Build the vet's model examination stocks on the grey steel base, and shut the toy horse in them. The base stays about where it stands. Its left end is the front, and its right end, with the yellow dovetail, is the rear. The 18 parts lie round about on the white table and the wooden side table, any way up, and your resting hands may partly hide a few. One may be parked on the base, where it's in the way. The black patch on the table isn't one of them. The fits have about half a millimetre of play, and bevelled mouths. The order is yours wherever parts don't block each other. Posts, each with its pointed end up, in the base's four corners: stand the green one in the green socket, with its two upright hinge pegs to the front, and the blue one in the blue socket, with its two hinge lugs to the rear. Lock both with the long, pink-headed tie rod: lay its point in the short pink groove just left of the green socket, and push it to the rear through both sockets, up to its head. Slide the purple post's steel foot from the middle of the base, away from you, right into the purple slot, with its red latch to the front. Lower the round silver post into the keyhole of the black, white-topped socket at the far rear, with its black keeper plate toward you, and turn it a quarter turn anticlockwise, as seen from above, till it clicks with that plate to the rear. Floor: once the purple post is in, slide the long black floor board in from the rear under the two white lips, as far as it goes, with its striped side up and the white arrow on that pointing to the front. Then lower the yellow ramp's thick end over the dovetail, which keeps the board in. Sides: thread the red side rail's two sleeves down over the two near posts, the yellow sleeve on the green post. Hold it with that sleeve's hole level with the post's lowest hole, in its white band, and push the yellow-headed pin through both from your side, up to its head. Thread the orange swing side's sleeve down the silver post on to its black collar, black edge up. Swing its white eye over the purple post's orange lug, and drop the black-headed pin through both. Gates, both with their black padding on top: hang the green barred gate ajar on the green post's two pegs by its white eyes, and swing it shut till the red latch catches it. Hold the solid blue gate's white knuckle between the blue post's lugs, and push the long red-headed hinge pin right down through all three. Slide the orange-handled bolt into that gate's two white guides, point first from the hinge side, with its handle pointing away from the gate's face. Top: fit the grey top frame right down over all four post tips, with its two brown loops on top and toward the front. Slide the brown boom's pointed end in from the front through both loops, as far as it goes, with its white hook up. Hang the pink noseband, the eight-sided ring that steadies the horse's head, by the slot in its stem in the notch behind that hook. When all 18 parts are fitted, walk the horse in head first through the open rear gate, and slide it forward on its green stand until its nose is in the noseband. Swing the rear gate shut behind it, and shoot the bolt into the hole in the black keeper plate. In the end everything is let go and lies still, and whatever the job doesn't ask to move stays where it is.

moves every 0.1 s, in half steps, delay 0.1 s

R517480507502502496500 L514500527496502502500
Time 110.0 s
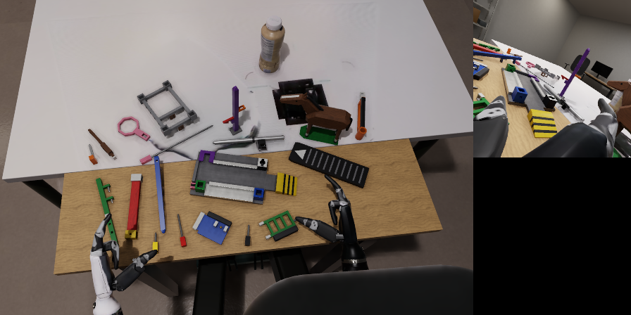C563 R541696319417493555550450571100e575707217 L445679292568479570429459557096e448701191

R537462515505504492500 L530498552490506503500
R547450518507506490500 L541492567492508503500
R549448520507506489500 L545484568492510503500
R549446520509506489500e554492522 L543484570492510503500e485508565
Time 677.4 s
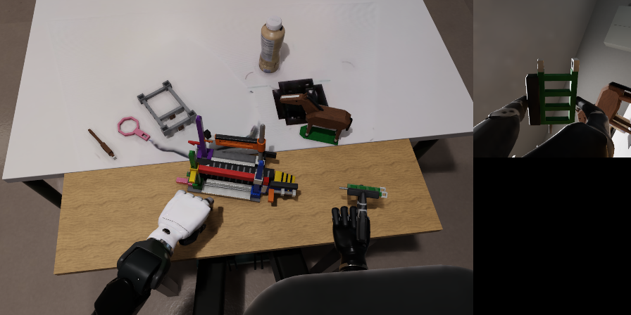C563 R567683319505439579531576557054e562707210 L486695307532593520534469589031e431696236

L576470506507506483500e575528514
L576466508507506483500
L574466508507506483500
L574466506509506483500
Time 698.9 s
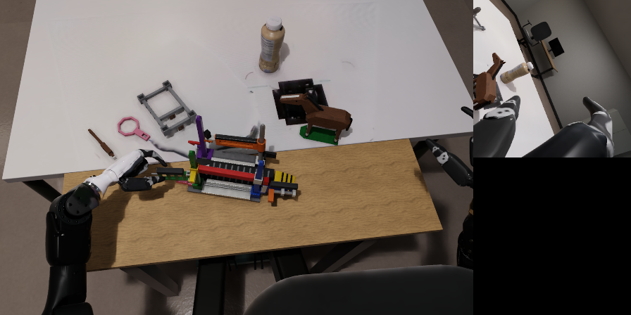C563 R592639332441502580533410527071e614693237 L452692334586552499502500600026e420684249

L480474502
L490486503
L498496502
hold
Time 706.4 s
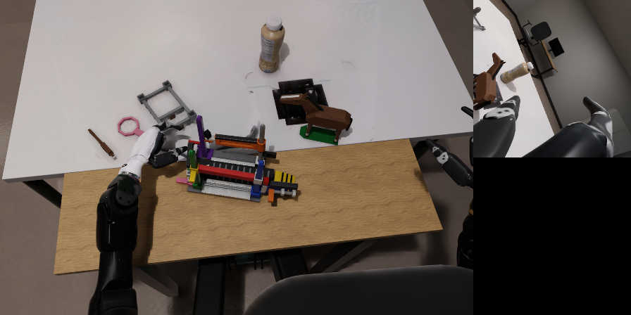C563 R592639333441502580533410527072e614693237 L463695356583542536470480593044e440691256

L512496503
L512496503
L514496503
L510496503
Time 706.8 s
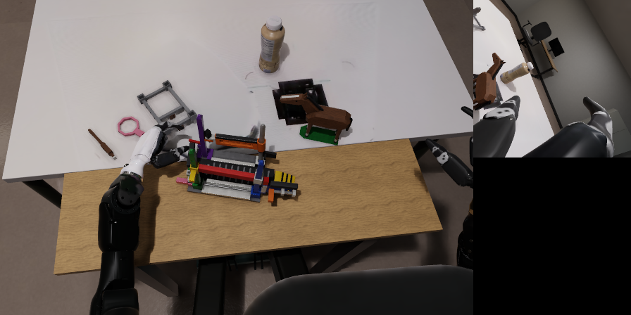C563 R592639333441502580533410527072e614693237 L465695356584542536470480593044e440691256

L504498502
hold
hold
hold
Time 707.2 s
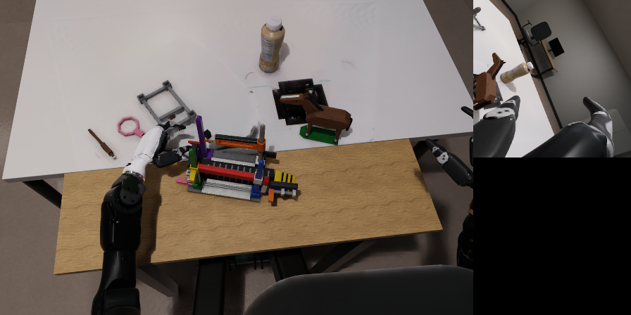C563 R592639333441502580533410527072e614693237 L466694357584542536470479593044e440691257

L494498502
L488500503
L486498503
L484498505
L482498505
L488498503
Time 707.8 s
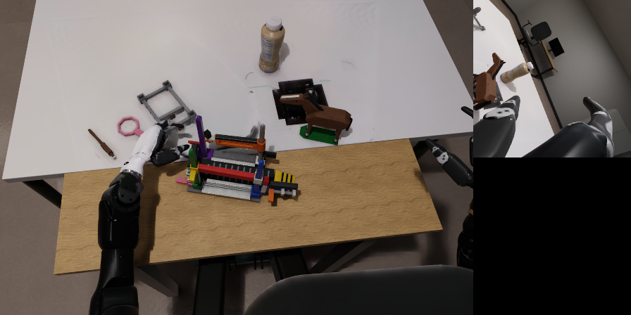C563 R592639333441502580533410527072e614693237 L463695358583542536470480593044e440691257

L492498499
L496498500
L496498500
hold
L498496500
hold
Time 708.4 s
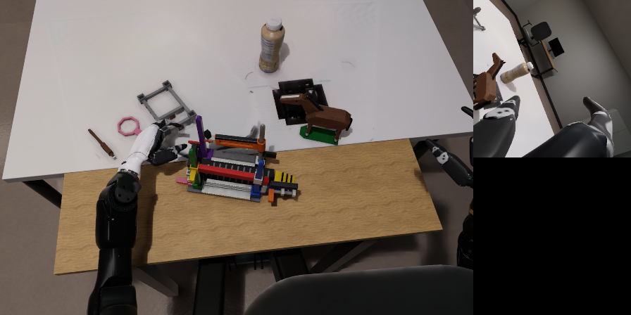C563 R592639333441502580533410527072e614693237 L463694358583542536470479593044e439689259

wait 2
L480504521491496511500
L461506543482492523500
L467498538488494519500
L473494538489492517500
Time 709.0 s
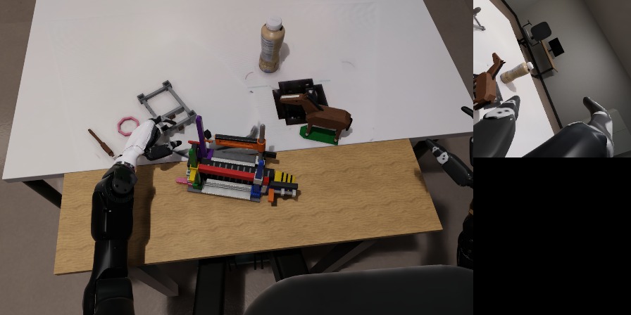C563 R592639333441502580533410527072e614693237 L457695364577553536468484593044e437685264

L469510542478486520500
L475514540472484520479
L481508537473484518479
L484510523473484516491
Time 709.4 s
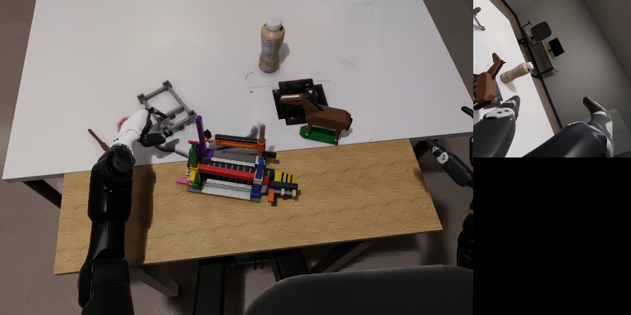C563 R592639333441502580533410527072e614693237 L452699370566568532460495592028e437679271

L485510511471484516500
L486510503469484514500e529474534
L490508503469484512500e553478538
L508500505484490503500
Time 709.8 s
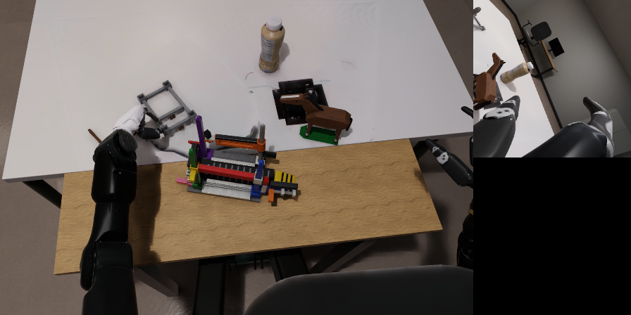C563 R592639333441502580533410527072e614693237 L446702370553582522448510585028e441673278

L525498508492496499500
L519506508490496503500
L517508507488496505500
L523504510490496503500
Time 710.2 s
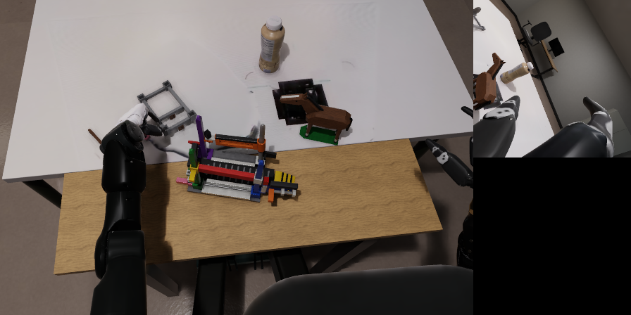C563 R592639333441502580533410527072e614693237 L448703371550585519446514583028e447670281

L523504510490496503500
L521506508492498503500
L518502505
L508500501
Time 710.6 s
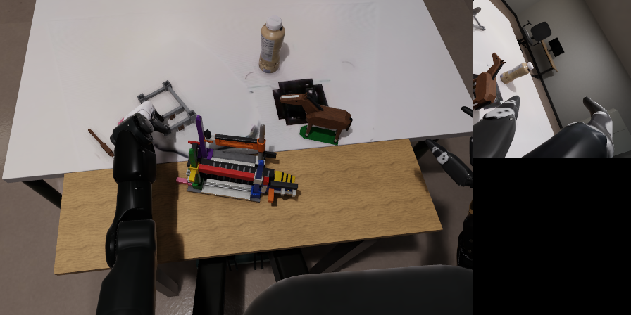C563 R592639333441502580533410527072e614693237 L451703373548587515445517582028e451667285

hold
hold
hold
hold
hold
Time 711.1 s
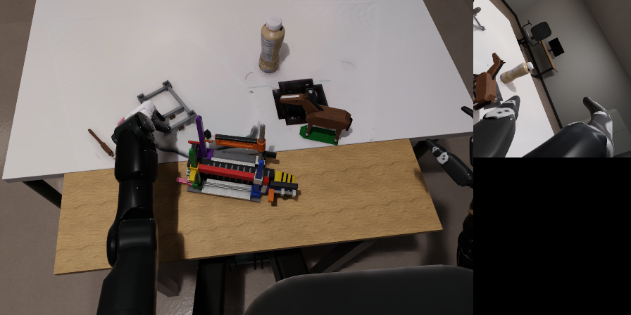C563 R592639333441502580533410527072e614693237 L451703373548587515444517581028e452667285

hold
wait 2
L510516503
L520532504
L526536502
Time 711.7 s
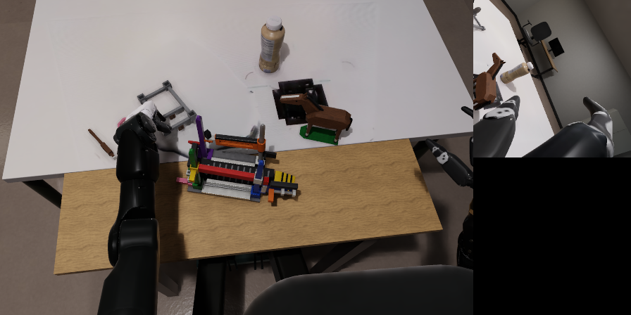C563 R592639333441502580533410527072e614693237 L453707373547587515443517581028e454667285

L524530504
L516520505e527494508
L512514505e527492508
L518504505500500494474
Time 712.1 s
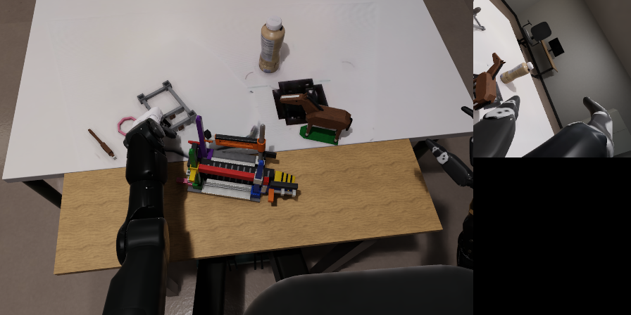C563 R592639333441502580533410527072e614693237 L454711373547587515443517581028e457667285

L512498503500500496474
L502496504
L500496504
L500496504
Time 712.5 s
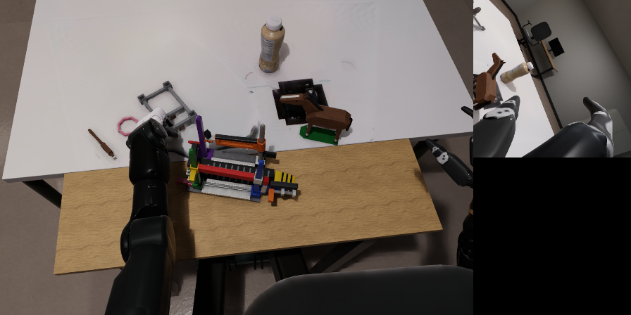C563 R592639333441502580533410527072e614693237 L456712373548587514443518580007e458667286

L500476504
L500456504
L498444504
L498442504
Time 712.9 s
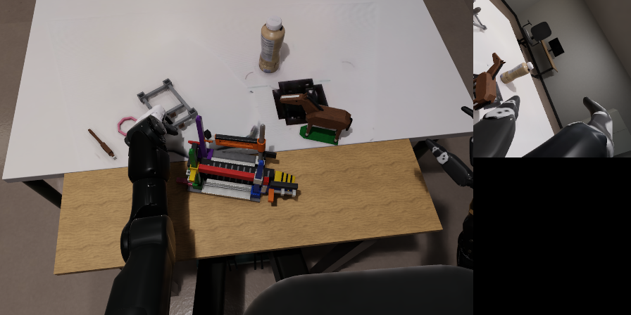C563 R592639333441502580533410527072e614693237 L456706373549586514444519581007e459666286

L498464504e514494505
L500484504e514494503
L508494503
L510498503
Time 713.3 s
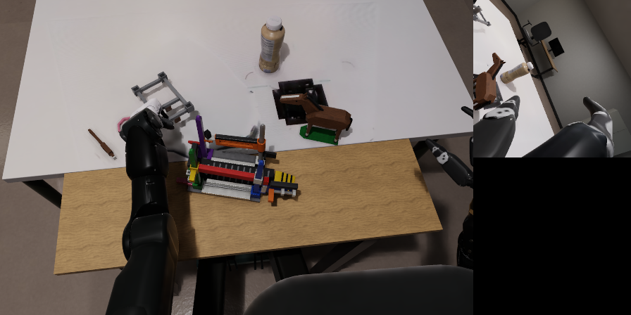C563 R592639333441502580533410527072e614693237 L455702374547587514443518580007e460666286

L504496502
L502496502
hold
hold
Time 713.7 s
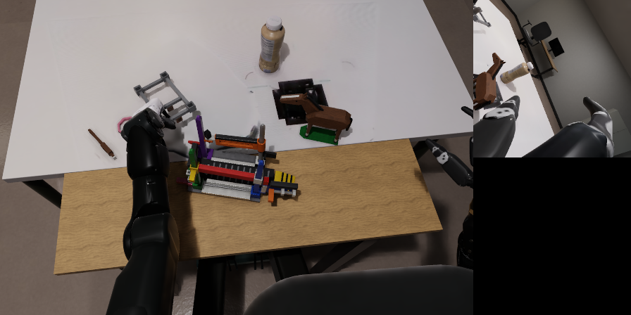C563 R592639333441502580533410527072e614693237 L456701374548587515443518580007e460666287

hold
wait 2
L489482509509502513497
L479462518520504524497
L474448520526504528497
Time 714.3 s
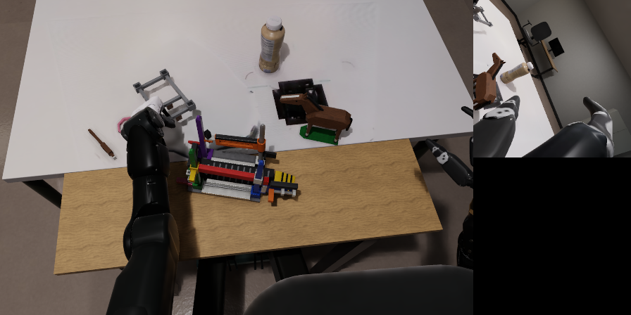C563 R592639333441502580533410527072e614693237 L453696376540589521444505583007e460667286

L479448516526504528497
L487446515526506528497e527516490
L493446511524508528497e531514492
L511444511524508522497
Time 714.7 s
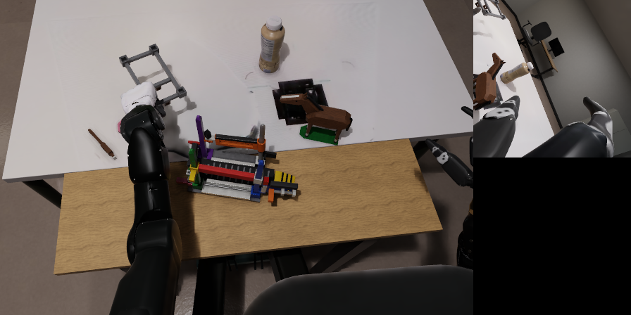C563 R592639333441502580533410527072e614693237 L450686379525591534448483584007e462669284

L511442509526508524497
L512442505526510526497
L516442501524510526497
L520444498524510526497e515518487
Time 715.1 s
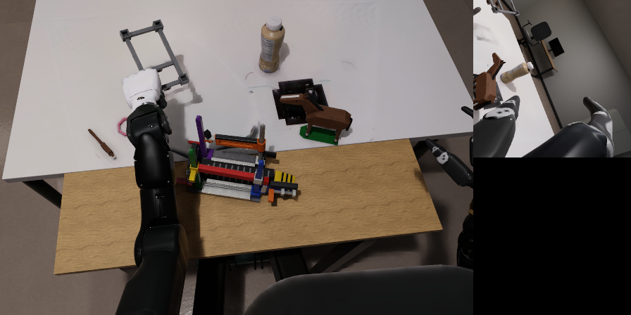C563 R592639333441502580533410527072e614693237 L453674380512587548459460582007e464672282

L524444496524512526497e515518485
L535444493524514524497
L533446491524514526497
L535446487524514528497
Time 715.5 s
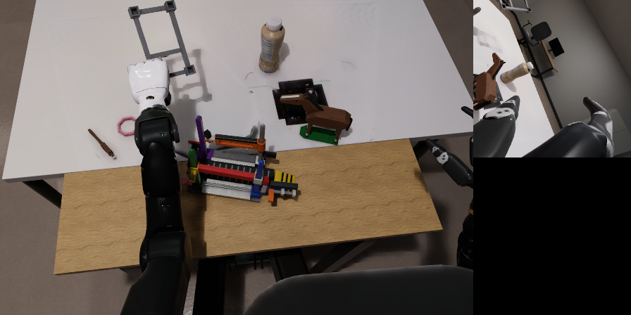C563 R592639333441502580533410527072e614693237 L459661379501577563478438576007e466676280

L535450483524514526497
L538452481524514526497
L538456479522514528497
L536460477520514528497
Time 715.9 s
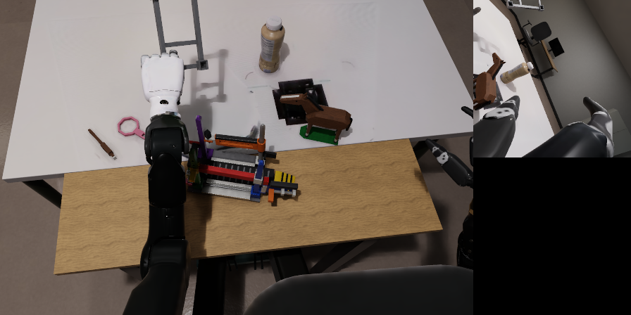C563 R592639333441502580533410527072e614693237 L467652376496568574495426567007e465678278

L532460476520514530497
L526464476520512530497
L524466478520512532497
L516470479517510533497e450502494
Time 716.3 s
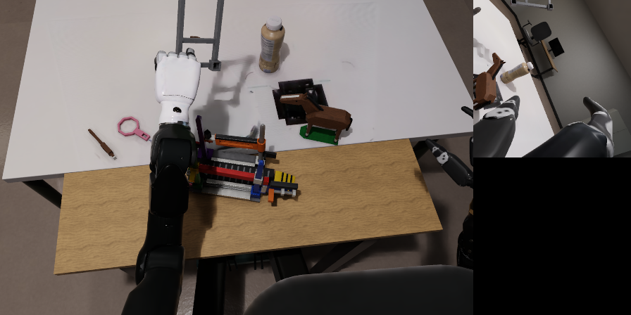C563 R592639333441502580533410527072e614693237 L474644371491554584520419555007e459680276

L509474483515508533497e440496497
L503476482515506535497
L506476480515508535497
L505486488508506521497
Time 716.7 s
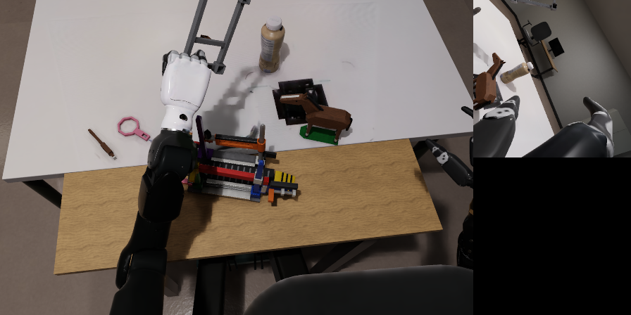C563 R592639333441502580533410527072e614693237 L476639368486544589540421546007e453680275

L496496496504500506497
L496498500
Le490498499
Le490498499
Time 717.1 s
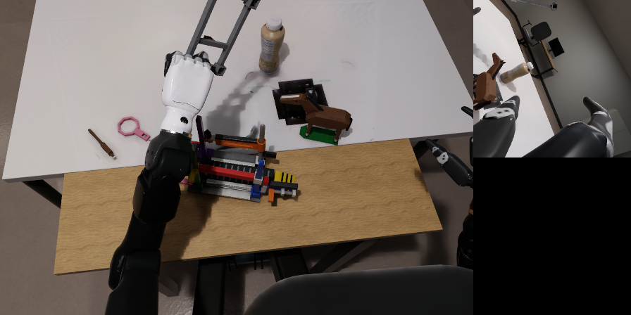C563 R592639333441502580533410527072e614693237 L476639368485542589543421545007e450679275

L505492488507504515497
L516484477512508527497
L524486470515512533497
L529490466515514533497e440482493
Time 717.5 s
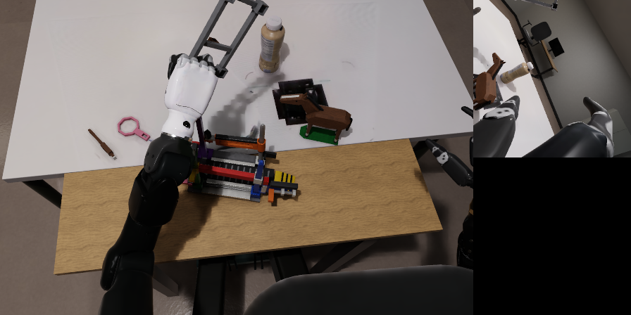C563 R592639333441502580533410527072e614693237 L479636364484534593555425537007e444678275

L533496460513514533497e434478493
L532498456513514533497
L538498451516516531497
L542504445514518529497
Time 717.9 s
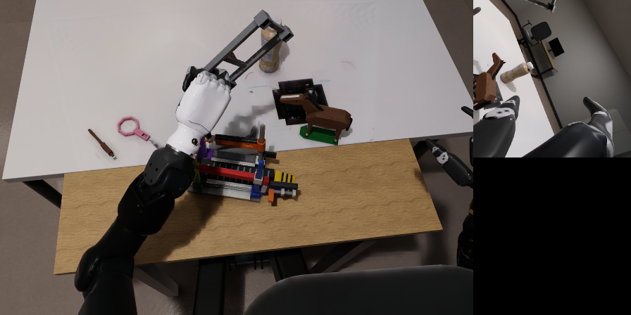C563 R592639333441502580533410527072e614693237 L487635355488519597576438521007e434675273

L543514441512520527497e447478488
L541516439512520527497e443472489
L525512458508514521497
L526510456509514515497
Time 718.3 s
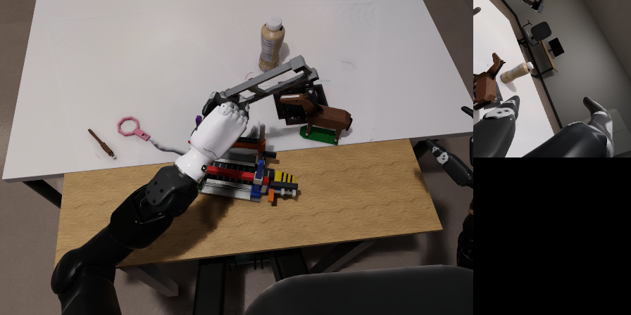C563 R592639333441502580533410527072e614693237 L494637345497512599586449509007e427672271

L530514446509516517497
L530518446507516517497e466478493
L526522446507518519497e460472493
L525520440509520519497
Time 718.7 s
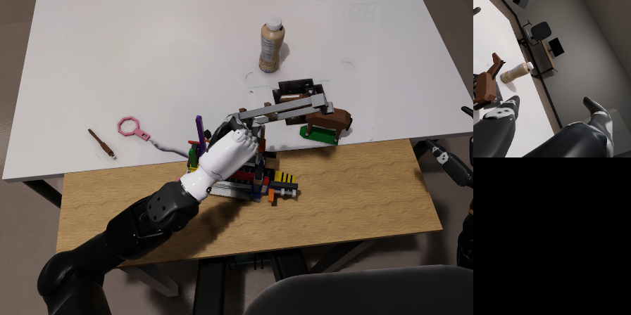C563 R592639333441502580533410527072e614693237 L501640334509506599592461494007e422670269

L520514449509516515497
L518520447509516517497
L519526439510520523497e465472491
L514522453507514517497e468468496
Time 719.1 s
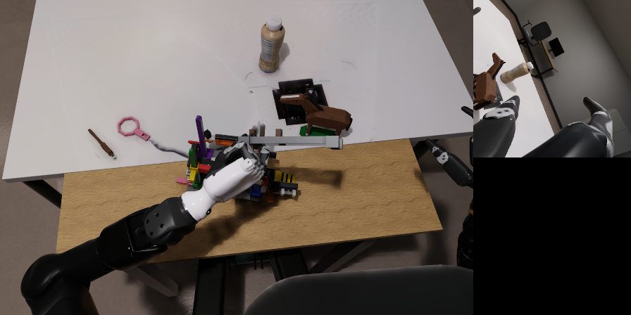C563 R592639333441502580533410527072e614693237 L505643324520501598594472481007e417667267

L507518458509514517497
L508518448512518521497
L504526444514520527497
L500530450514520529497
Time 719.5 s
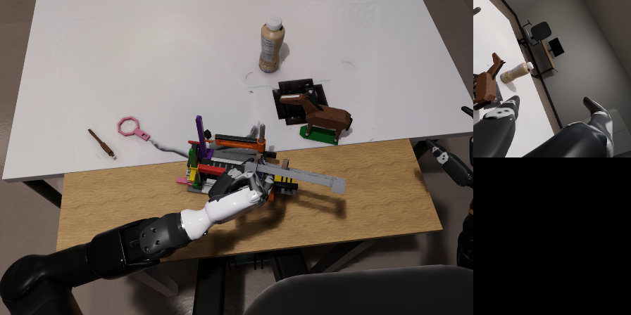C563 R592639333441502580533410527072e614693237 L507647314532496595594488468007e411661266

L493532459514518529497
L489532465514516529497e464450493
L482534477512512529497e468446496
L481526484512510527497
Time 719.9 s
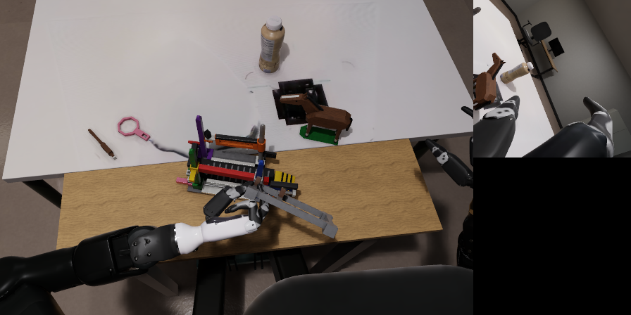C563 R592639333441502580533410527072e614693237 L505654307544495589589513456007e405654264

L485518491510508521497
L486516495507506517497
L486516497503504512497
L486514501503502510497
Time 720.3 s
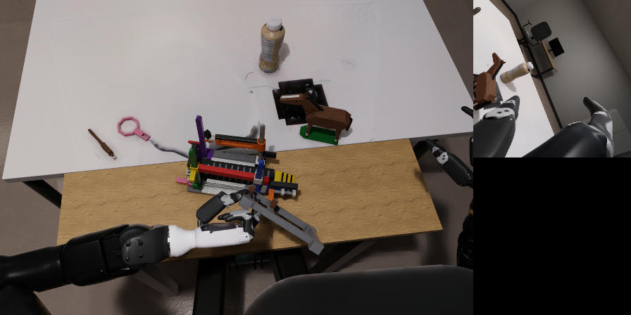C563 R592639333441502580533410527072e614693237 L503657305549496587585525453007e402648264

L486514501503500510497e490470501
L488514501503502512497e490466503
L488510501505502510497
L492504501504502506497
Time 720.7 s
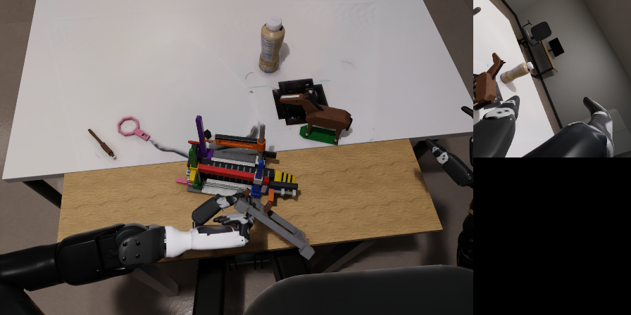C563 R592639333441502580533410527072e614693237 L501659305551497586582532453007e401645263

L494504500
hold
hold
hold
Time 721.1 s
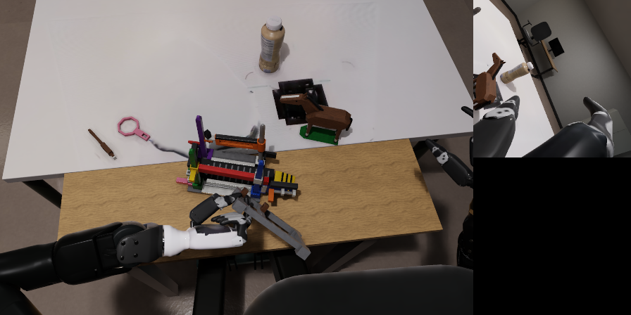C563 R592639333441502580533410527072e614693237 L500659305551498586582533453007e400644263

hold
hold
hold
hold
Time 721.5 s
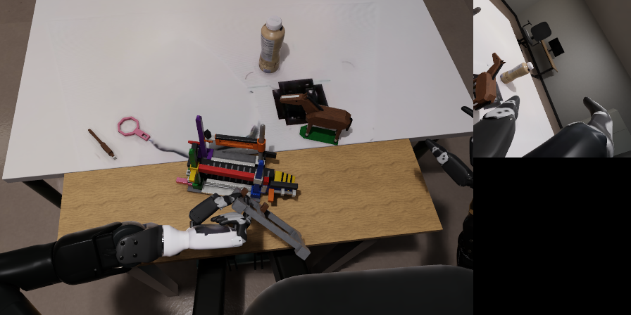C563 R592639333441502580533410527073e614693238 L500659305551498586582533453007e400644263

R470500504494490498500
R439500505490482495500
R433496505490480493500
R432498503490478493500
R428502500490476493500
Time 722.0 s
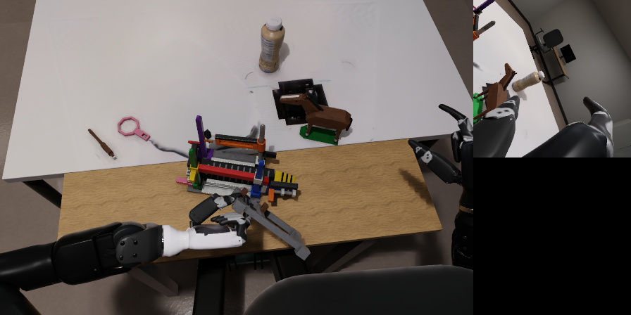C563 R581641334432511572526411538073e615691241 L500659305551498586582533453007e400644263

R436502497490478493500
R436504493490478493460
R431508491490476493460
R437508491492478493477
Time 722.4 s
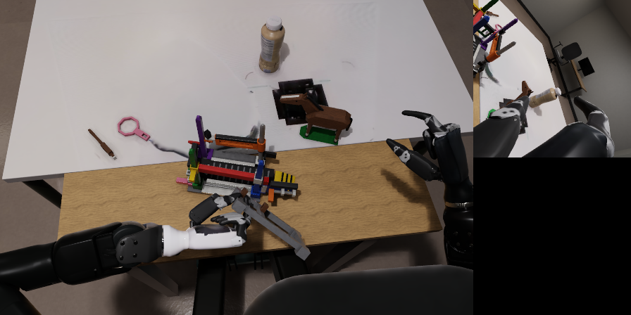C563 R566643332421519558514413548032e615690246 L500659305551498586582533453007e400644263

R439510487494478496494
R435514485492476495500
R441514483494478496500
R441512481494476496500
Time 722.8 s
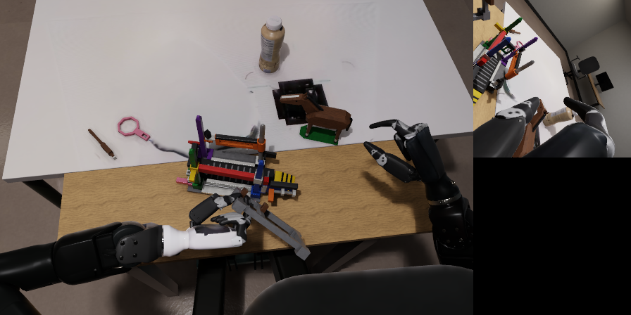C563 R556646330415525546504415553028e615689249 L500659305551498586582533453007e400644263

R433518479490472495500
R449514484492478495500
R451514482490476495500
R444520478487472493500e488496525
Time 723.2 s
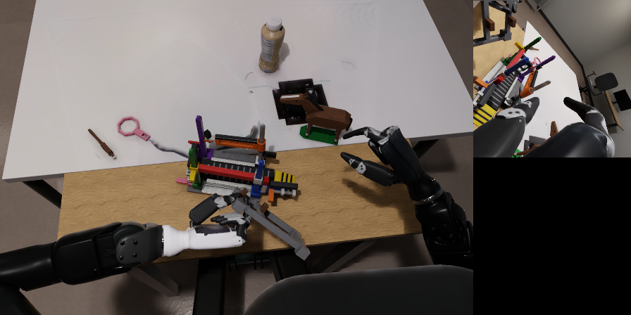C563 R545649326409530529493419558028e614688253 L500659305551498586582533453007e400644263

R440522473487468491500e490492529
R444520474485468493500
R450522474485470489500
R456522474485470487500
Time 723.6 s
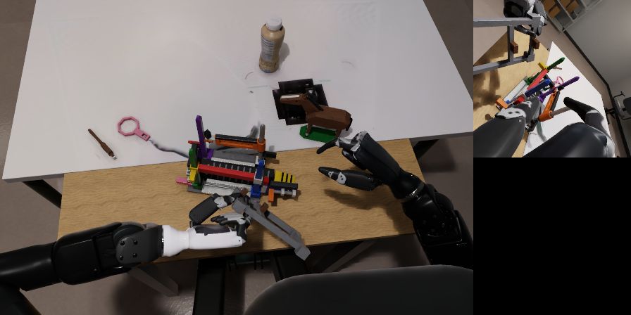C563 R534655319408538505474427564028e612686258 L500659305551498586582533453007e400644263

R454524472485470487500
R452528472485472485500
R450532470487472485500
R454530472491476487500
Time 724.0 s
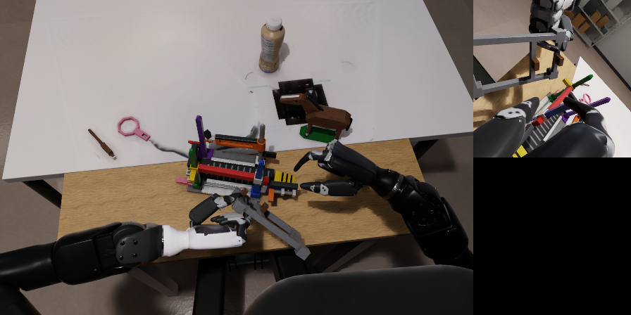C563 R526661313413547482454438564028e611683263 L500659305551498586582533453007e400644263

R462524479493482489500
R468520479495484492500
R473518484496488494500
R477516486496490494500
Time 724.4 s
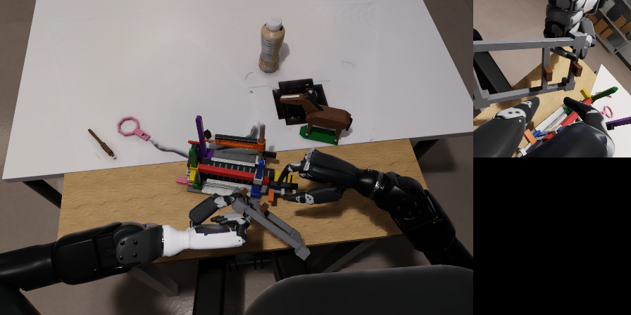C563 R520666309419551472444444561028e609682267 L500659305551498586582533453007e400644263

R481512488498492496500
R485510491498494496500
R487510491498494496500
R487510493500494496500
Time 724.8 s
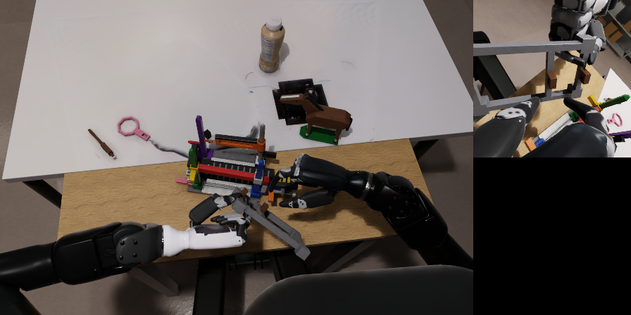C563 R517668307422553467439447559028e607682269 L500659305551498586582533453007e400644263

R488510495500494496500
R489510493498494496500
R490506493
R494504498
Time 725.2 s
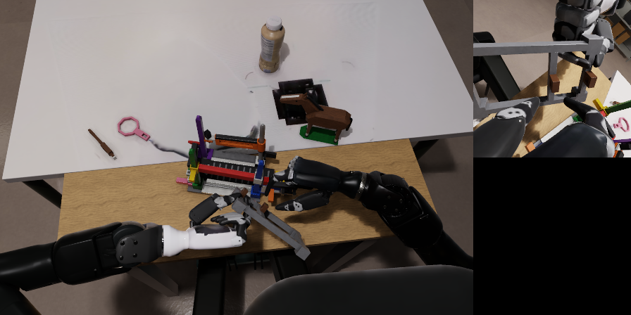C563 R515670306424554464436448557028e606682270 L500659305551498586582533453007e400644263

hold
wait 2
R487510493
R479516488
R477514486
